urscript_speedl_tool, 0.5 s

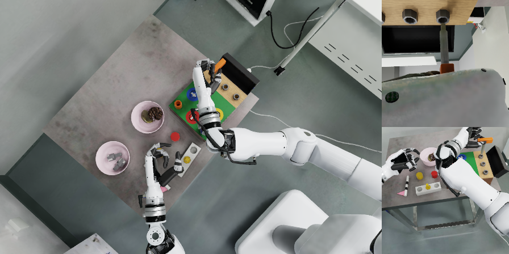R 84 834 330, 53 51 68, -77 -5 64, 16, tips -38 130 188, -45 166 207, -50 121 152, -70 125 143, -91 131 136. L -51 809 64, 65 -27 71, -71 12 70, 24, tips 22 98 201, 22 159 213, 33 118 159, 55 122 155, 77 127 151. Camera 1001, 0 99 16, 100 0 0

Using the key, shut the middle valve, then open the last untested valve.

speedl(in_tool([0.018, 0.000, 0.012, 0.00, 0.00, 0.00]), a=5) # right
rq_move(255) # right
set_thumb([0.000, 0.000, 0.000]) # right
set_index([0.000, 0.000, 0.000]) # right
set_middle([0.000, 0.000, 0.000]) # right
set_ring([0.000, 0.000, 0.000]) # right
set_little([0.000, 0.000, 0.000]) # right
speedl(in_tool([0.000, 0.000, 0.000, 0.00, 0.00, 0.00]), a=5) # left
rq_move(180) # left
set_thumb([0.000, 0.000, 0.000]) # left
set_index([0.000, 0.000, 0.000]) # left
set_middle([0.000, 0.000, 0.000]) # left
set_ring([0.000, 0.000, 0.000]) # left
set_little([0.000, 0.000, 0.000]) # left
